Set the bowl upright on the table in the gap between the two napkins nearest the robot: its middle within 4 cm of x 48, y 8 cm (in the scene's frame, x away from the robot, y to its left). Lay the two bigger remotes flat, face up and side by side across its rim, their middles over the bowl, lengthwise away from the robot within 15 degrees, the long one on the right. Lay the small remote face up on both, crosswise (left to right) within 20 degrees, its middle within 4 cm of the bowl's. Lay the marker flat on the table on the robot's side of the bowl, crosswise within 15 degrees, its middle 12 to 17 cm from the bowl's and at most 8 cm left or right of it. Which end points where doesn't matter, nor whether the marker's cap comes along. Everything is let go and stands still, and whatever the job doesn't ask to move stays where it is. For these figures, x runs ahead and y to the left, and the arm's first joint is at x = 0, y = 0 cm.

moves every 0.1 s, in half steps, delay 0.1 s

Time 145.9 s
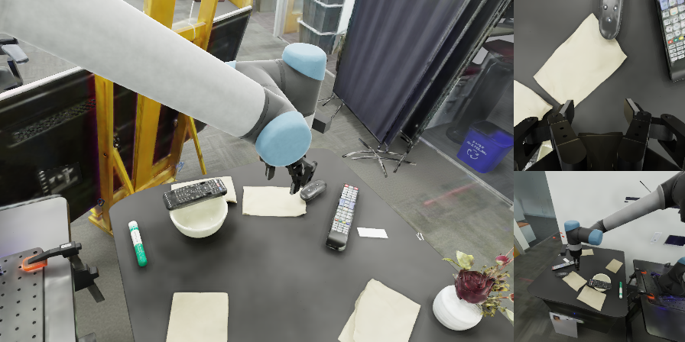C541 R528626383500600500577500437060

R650512503500466500500
R650512503500468500500
R634516504500474500500
R620520503500478500500
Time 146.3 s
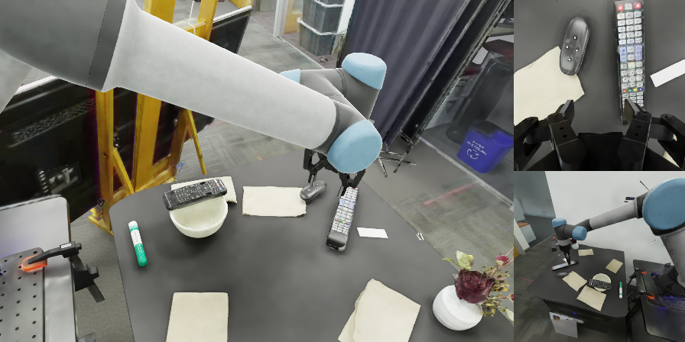C541 R555628384500600500589500455060

R576524501500488500500
R544526499500492500500
R511516499
R507506498
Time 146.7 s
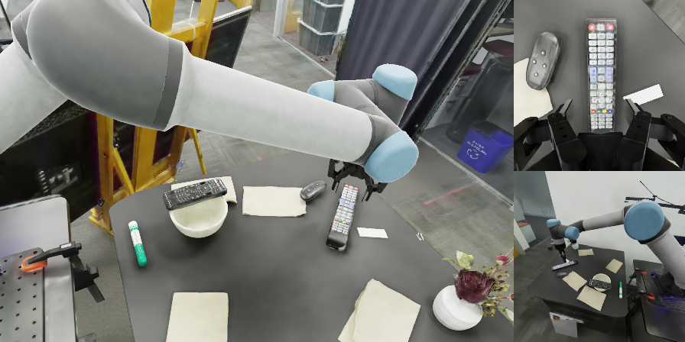C541 R567633384499600500593501462060

R502498497
R502498497
R502498497
R504498498
R503498500
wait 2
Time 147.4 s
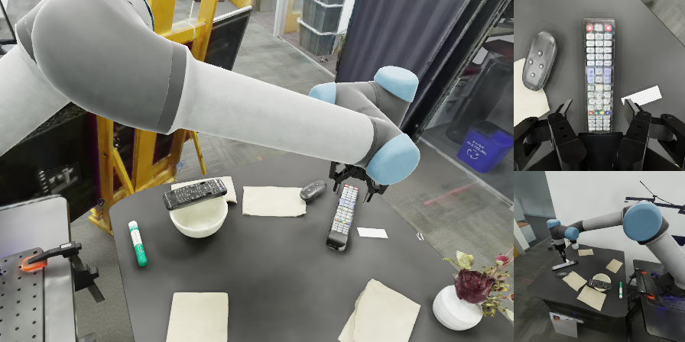C541 R568633384499600500593500463060

hold
R500516497
R500534497
R500564497500502500500
R500580497
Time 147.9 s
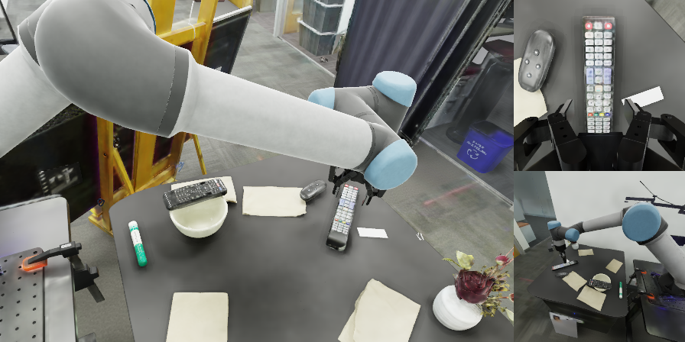C541 R568636384500600500593500462060

R498574499
R498554499
R497532500
R497524500
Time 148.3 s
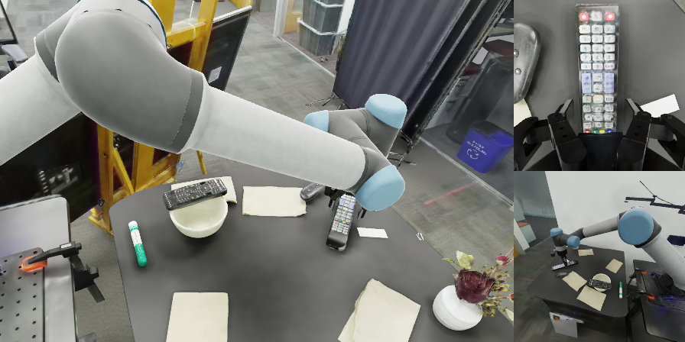C541 R568647384500600500592500462060

R497514500
R497510500
R497506500
R497504500
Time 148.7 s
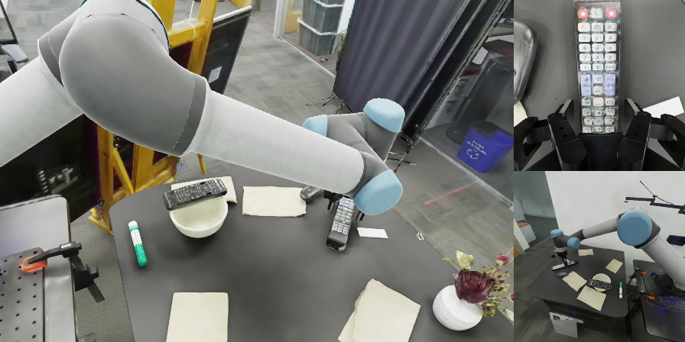C541 R568649383500600500592500462060

hold
hold
R500500500500500500460
R500500500500500500460
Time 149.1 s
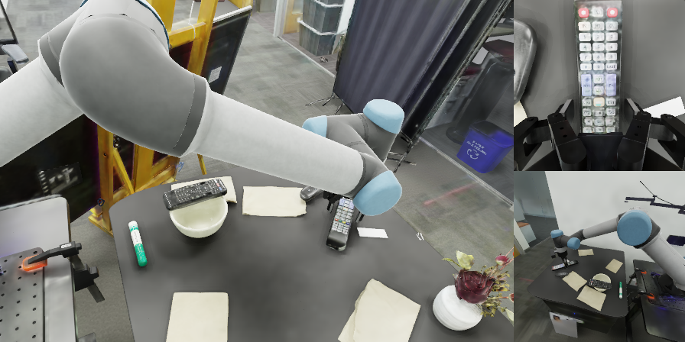C541 R568650383500600500592500462058

R500498500500500500460
R500496500500500500460
R500486500500500500460
R500476500500500500460
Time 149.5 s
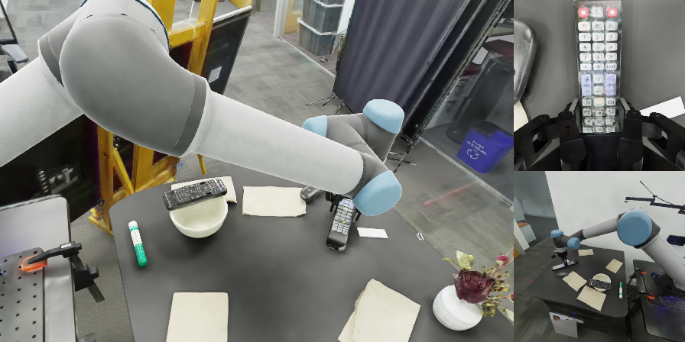C541 R568649383500600500592500462043

R500444500
R502416501
R497396500
R490394500
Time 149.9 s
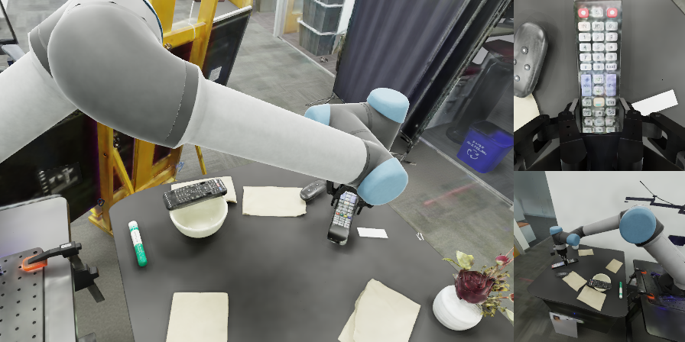C541 R567642383498600500592501462043

R474402497
R460410496
R461434498
R470452499
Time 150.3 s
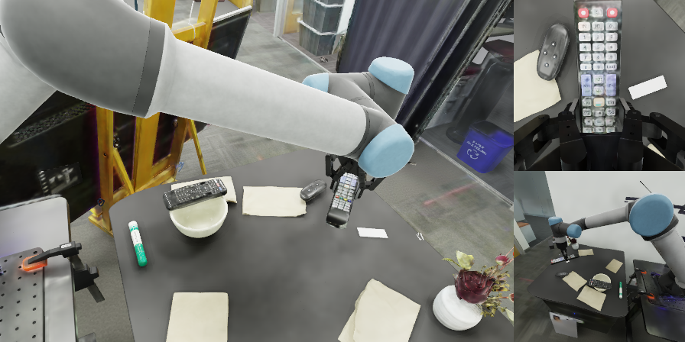C541 R562627382499600500592501462043

R487474500
R494482501
R502486504
R502486504
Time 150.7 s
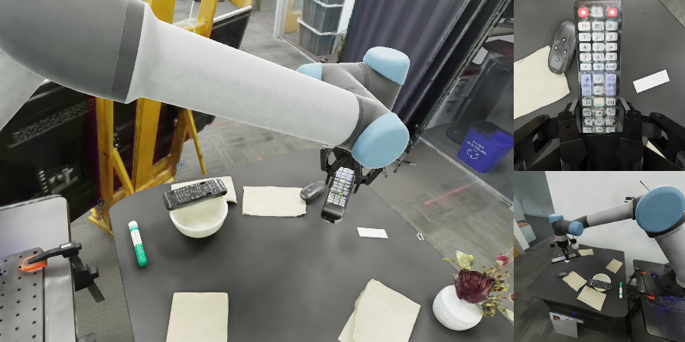C541 R559624382499600500592501462043

R500490503
R502492501
R502496501
hold
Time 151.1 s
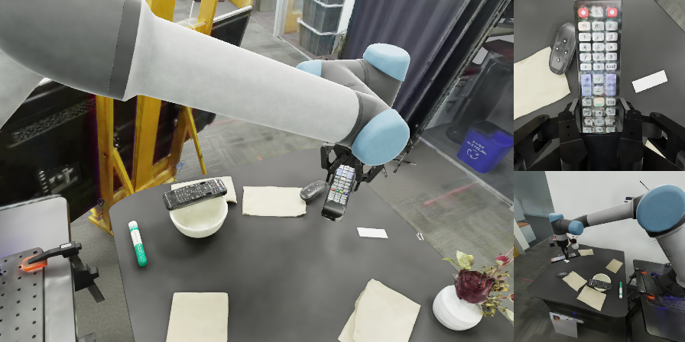C541 R559622382499600500592500462043

hold
hold
R485500496500504500490
R472500493
R431500484500516500490
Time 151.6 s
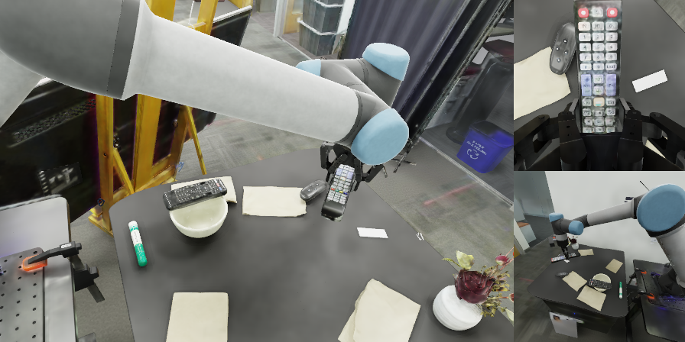C541 R558622382500600500592500461043

R405500479500524500490
R371498470500540500490
R364498470500546500490
R355498468500552500490
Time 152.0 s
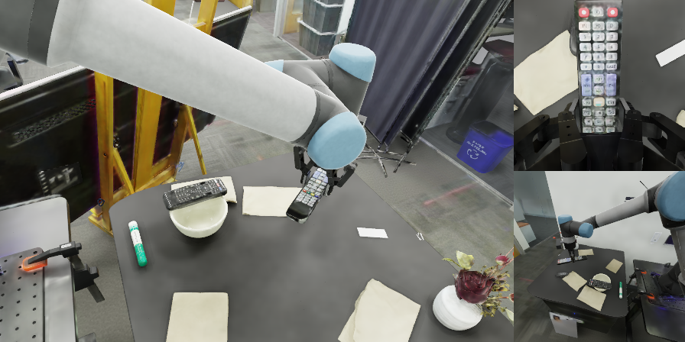C541 R540622378499600500584500446043

R357500469500554500490
R355500468500552500490
R356500466500550500490
R356500466500542500490
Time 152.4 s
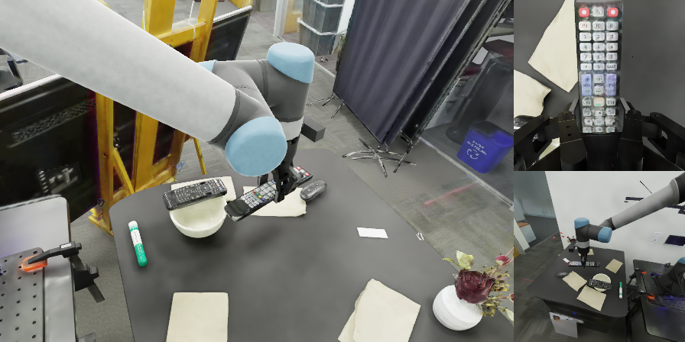C541 R514622372500600500562500421043

R356502466500536500490
R370518472500520500490
R386532474500508500490
R428548484
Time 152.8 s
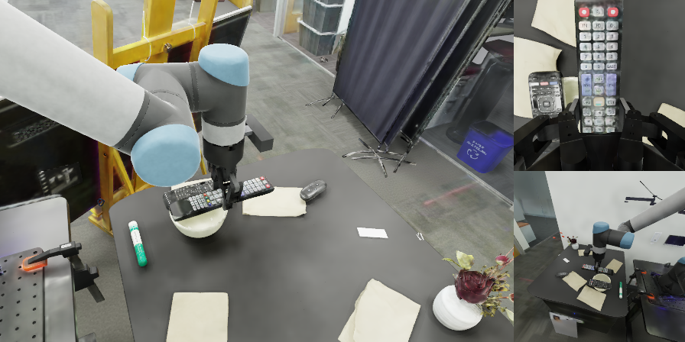C541 R490623366500600500545500411043

R459552491
R488546499
R491538498
R496524499
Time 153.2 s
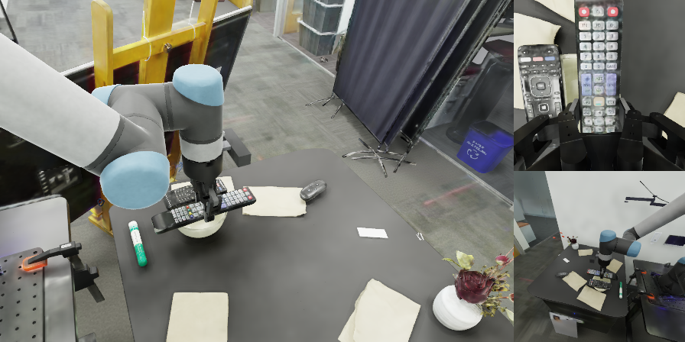C541 R483631365500600500545500411043

R496520499
R497512500
R496510499
R496506499
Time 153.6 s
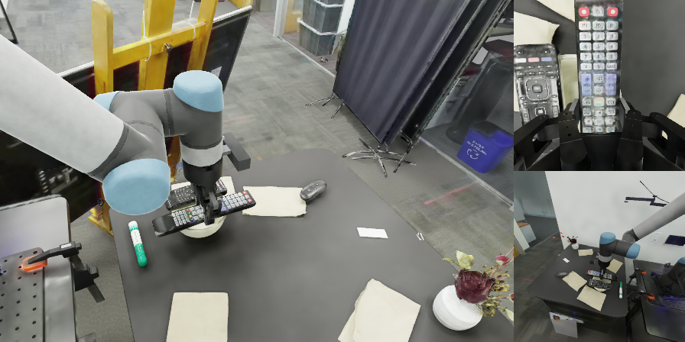C541 R483633365500600500545500411043

R497506498
R497506498
R497506498
R498504499
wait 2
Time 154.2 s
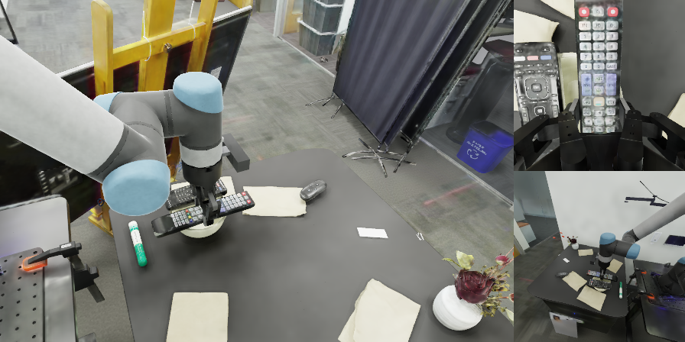C541 R482634365500600500546500411043

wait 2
R501500498500500500514
R501500498500500500511
R501486498500500500511
R501472498500500500505
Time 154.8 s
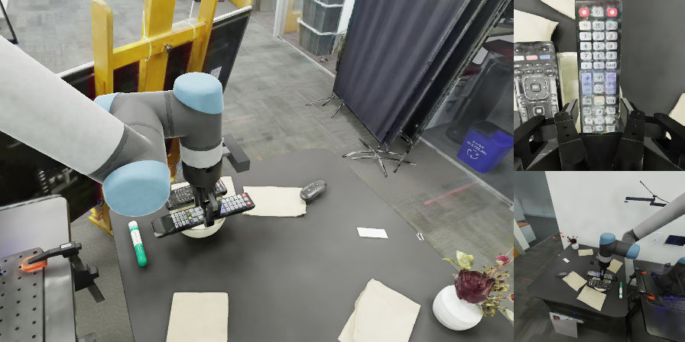C541 R482634364500600500545500411052

R513444505
R527428514
R561438535501496498500
R586462552501492498500
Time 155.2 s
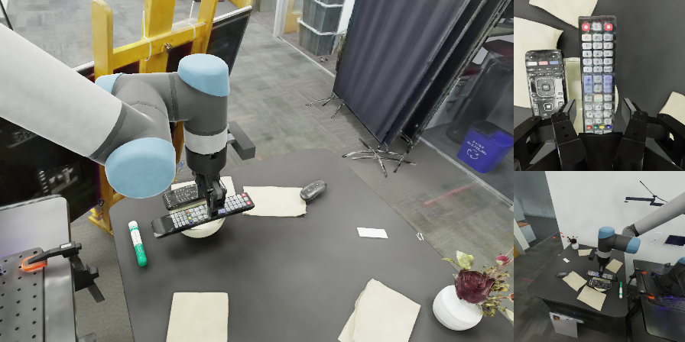C541 R485625366499600500545500411054

R614492569501488498500
R621504572500486500500
R628514577500482500500
R628514577500480500500
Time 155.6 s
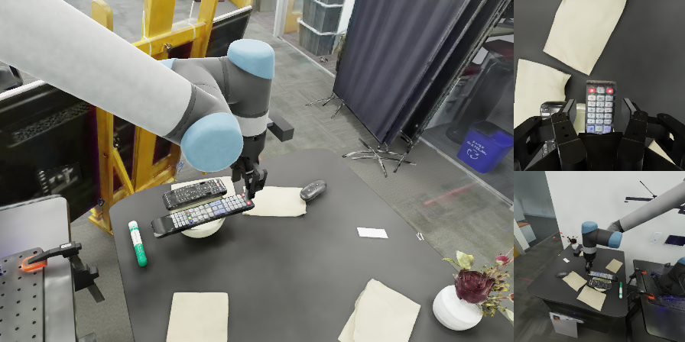C541 R505623377500600500552500414054

R626516579500480500500
R625516577500482500500
R625518577500482500500
R626518576500484500500
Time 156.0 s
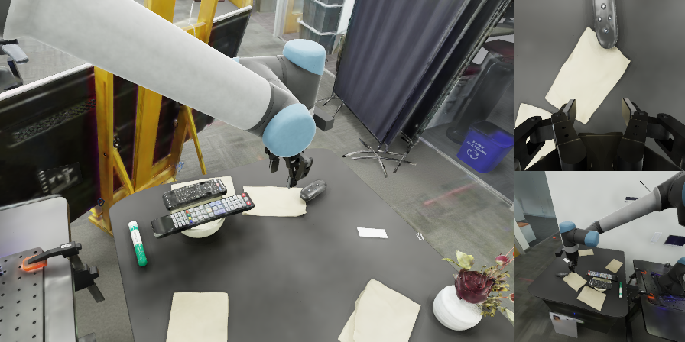C541 R528626391500600500561500421054

R613520570500486500500
R600522563500488500500
R562528541500492500500
R536530526
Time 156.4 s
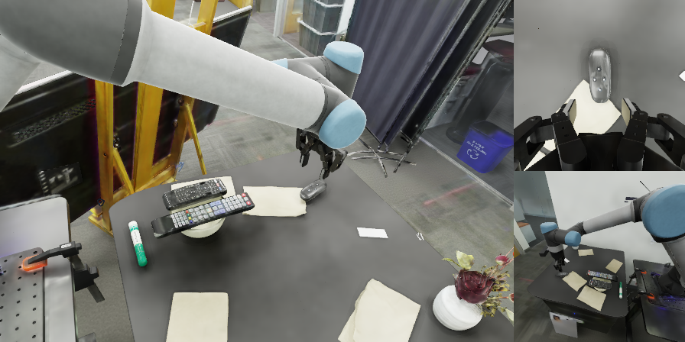C541 R548630402500600500567500426054

R505520509
R502508507
R499500504
R499498504
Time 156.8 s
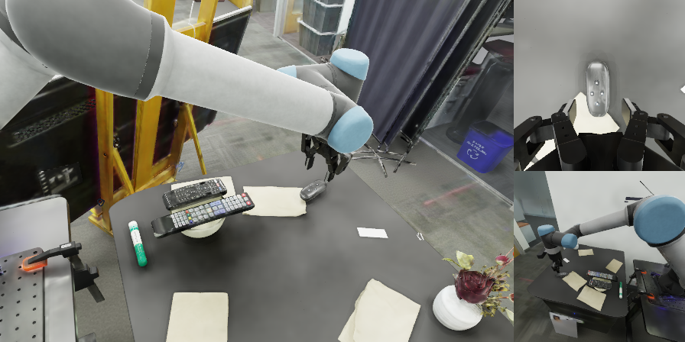C541 R551633404499600500568500426054

R499498504
hold
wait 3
R500516500
R500534500500498500500
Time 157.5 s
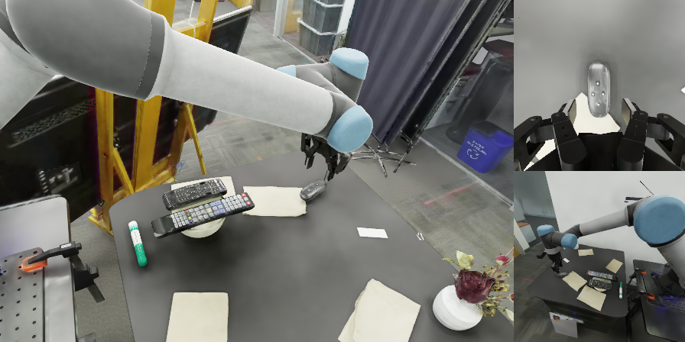C541 R551633404500600500568500427054

R500562500
R500580500500496500500
R497574500
R497556500
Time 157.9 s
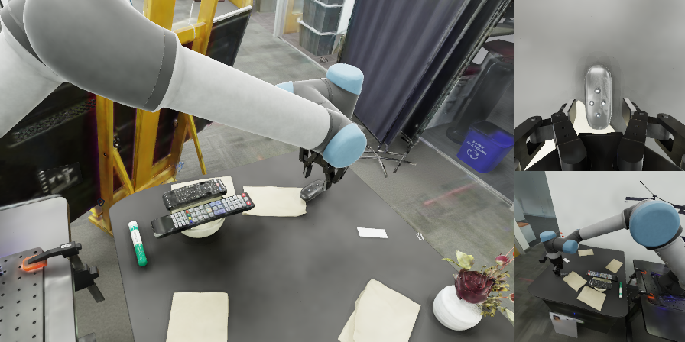C541 R551643404500600500569500428054

R496534499
R497526498
R497516498
R498512499
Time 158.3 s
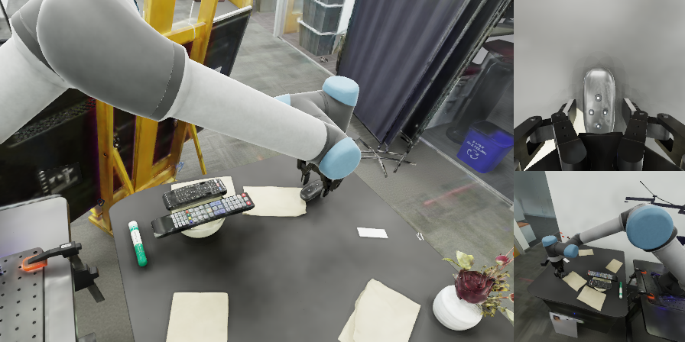C541 R551648404500600500569500428054

R497508498
R498506499
R498506499
hold
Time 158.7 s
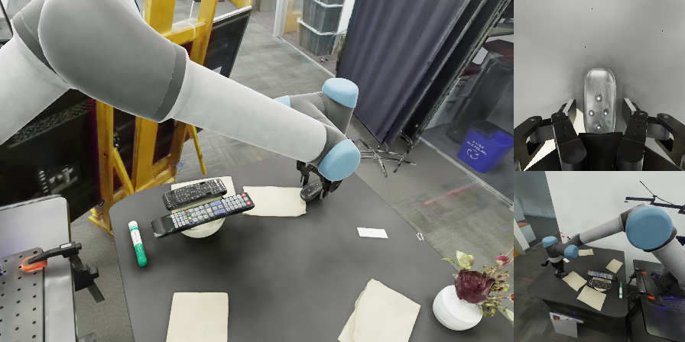C541 R551649404500600500569500428054

R498502499500500500460
R498500499500500500460
R498500499500500500460
R500496500500500500464
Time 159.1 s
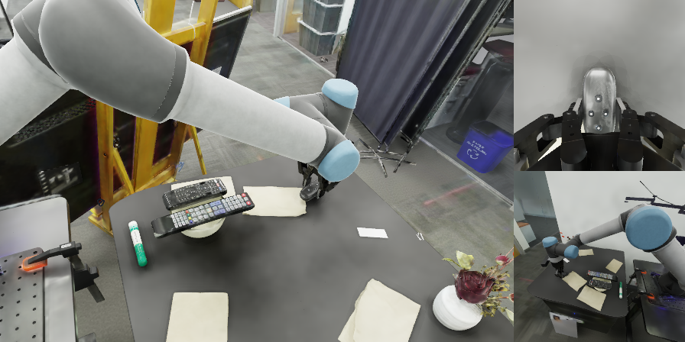C541 R551650404500600500569500428036

R500484500500500500464
R500472500500500500464
R500442500
R503418500
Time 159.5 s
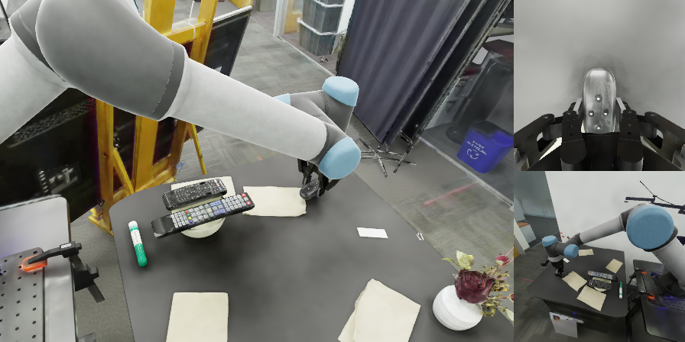C541 R551647404499600500569501428036

R497398498
R489394494
R474402487
R464412482
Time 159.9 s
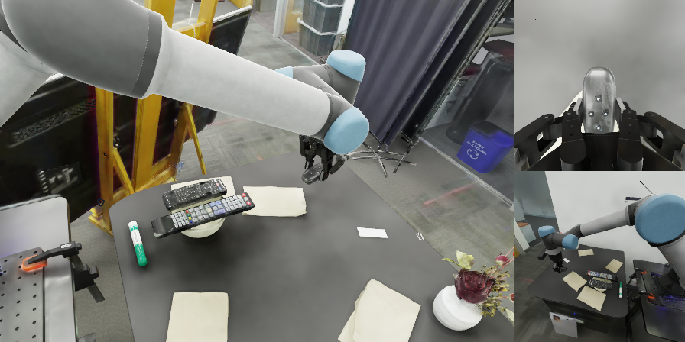C541 R549632404499600500570501428036

R465438483
R473456486
R488478493
R495488496
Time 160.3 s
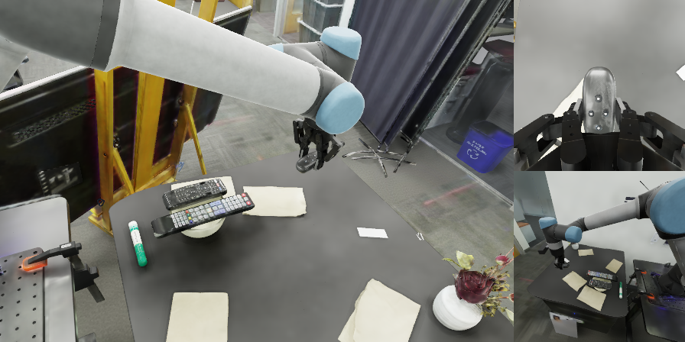C541 R543622401500600500570500428036

R501494498
R501494498
R501494498
R504492498
R501494498
R501496498
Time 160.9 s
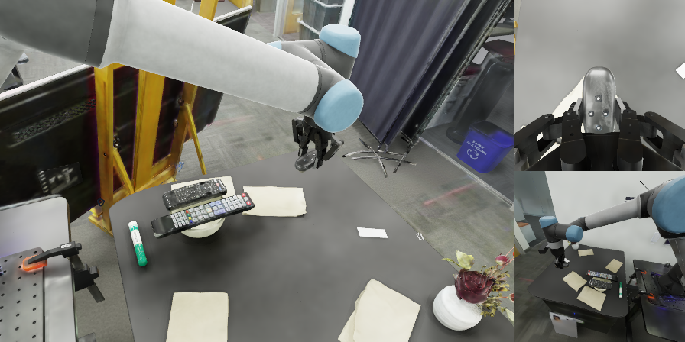C541 R543621401500600500570500428036

hold
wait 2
R488498493500496500490
R474498487500492500490
R437500471500470500490
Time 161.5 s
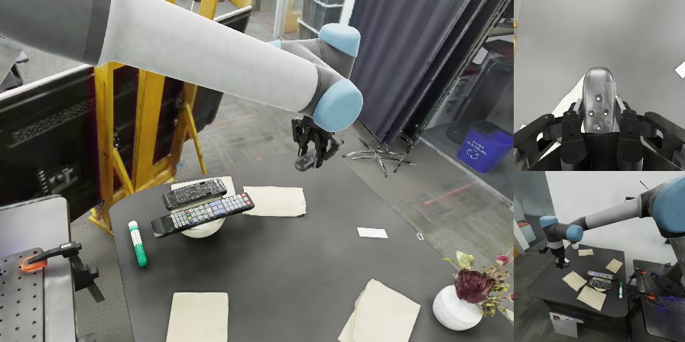C541 R542621400500600500570500429036

R410500460500454500490
R380500446500428500490
R371500444500416500490
R365500442500402500490
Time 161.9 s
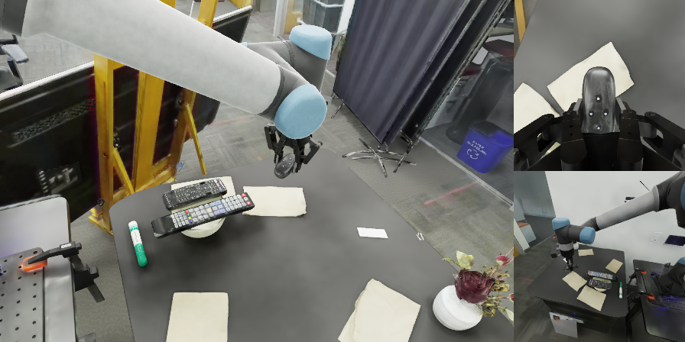C541 R525621393500600500589500455036

R368500442500400500490
R366500441500404500490
R364502440500408500490
R370506442500426500490
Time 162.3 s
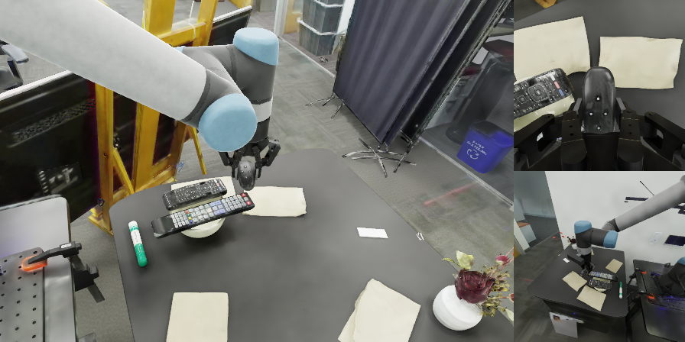C541 R501621382499600500599501515036

R380512446500442500490
R411524461500472500490
R438532472500488500490
R473534486
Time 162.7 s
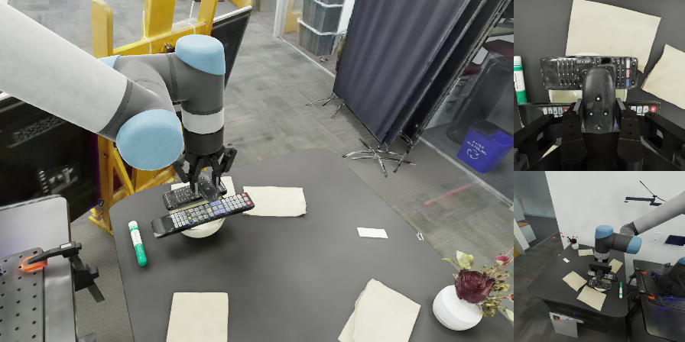C541 R481623374500600500589500545036

R486530492
R498522499
R498520499
R497512500
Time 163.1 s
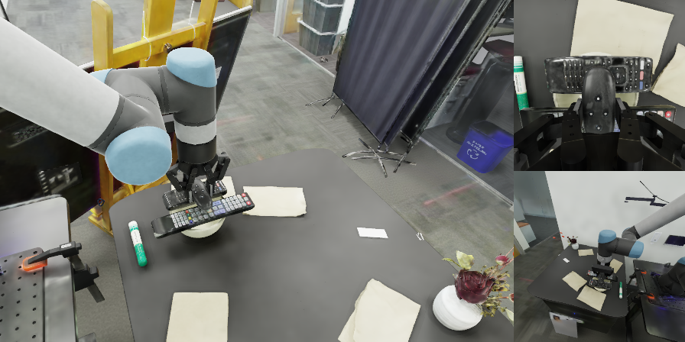C541 R479627373500600500589500545036

R496510499
R496506499
R496506499
R496506499
R496506499
R498504499
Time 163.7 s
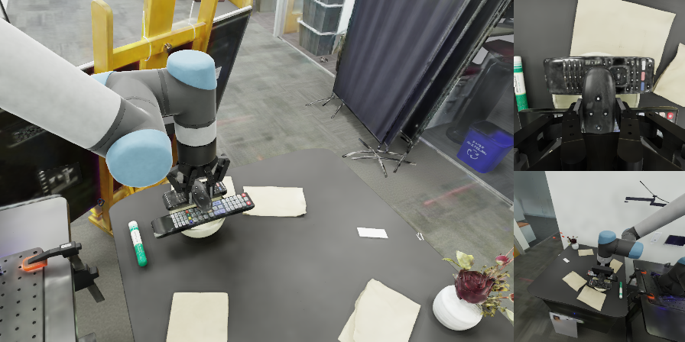C541 R479628373500600500589500545036

hold
hold
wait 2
R500500500500500500524
R500500500500500500524
